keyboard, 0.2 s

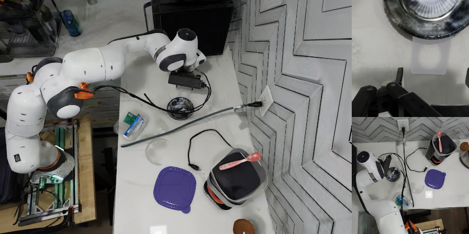R 34 936 647, 0 100 0, -98 0 22, 76. Camera 1006, -1 89 46, 100 1 0

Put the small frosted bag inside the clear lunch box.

> a1 f23 s2 e1 x5
